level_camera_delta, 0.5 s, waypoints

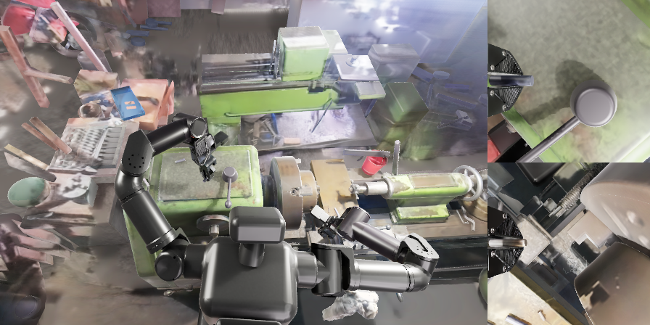R 427 1317 487, -4 96 28, 64 -19 74, 9. L -139 1059 638, -1 100 0, 77 1 -64, 13. Camera 1154, 2 83 56, 100 -2 0

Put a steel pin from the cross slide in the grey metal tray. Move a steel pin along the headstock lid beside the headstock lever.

R519591403502439480491 L642505496499567500487
